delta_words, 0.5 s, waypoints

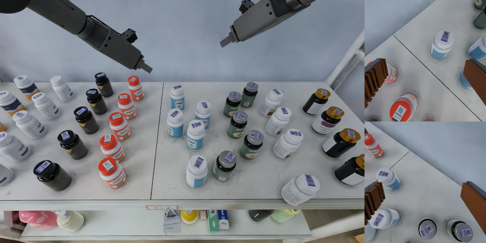R 137 199 467, -45 70 55, 77 -1 64, 67. L -116 251 431, 46 76 46, 71 0 -71, 65. Base. Head 0 49. Camera 453, 0 75 66, 100 0 0

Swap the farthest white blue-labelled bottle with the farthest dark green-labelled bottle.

done
